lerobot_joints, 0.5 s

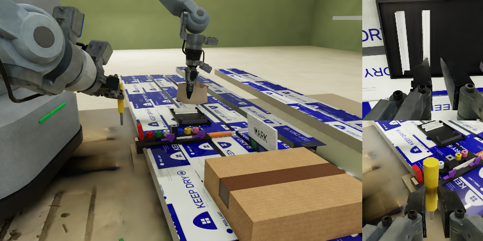R joints -73 17 -14 116 29 10 -22, 237 -85 277, 23 84 -49, 97 -26 0, 13. L joints -18 -35 95 -75 -142 43 -31, 418 386 152, -9 -4 -99, 20 -98 2, 14. Camera 379 -722 448, 1 94 -34, 100 -1 0
{"right_j1.pos": -73.2, "right_j2.pos": 16.7, "right_j3.pos": -14.3, "right_j4.pos": 116.0, "right_j5.pos": 29.1, "right_j6.pos": 10.0, "right_j7.pos": -22.4, "right_grip.pos": 13, "left_j1.pos": -17.8, "left_j2.pos": -35.1, "left_j3.pos": 94.6, "left_j4.pos": -75.5, "left_j5.pos": -142.0, "left_j6.pos": 42.9, "left_j7.pos": -30.8, "left_grip.pos": 14}

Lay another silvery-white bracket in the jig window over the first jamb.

{"right_j1.pos": -73.2, "right_j2.pos": 16.7, "right_j3.pos": -14.3, "right_j4.pos": 116.0, "right_j5.pos": 29.1, "right_j6.pos": 10.0, "right_j7.pos": -22.4, "right_grip.pos": 0, "left_j1.pos": -20.5, "left_j2.pos": -35.8, "left_j3.pos": 99.4, "left_j4.pos": -74.4, "left_j5.pos": -141.9, "left_j6.pos": 42.6, "left_j7.pos": -27.5, "left_grip.pos": 15}
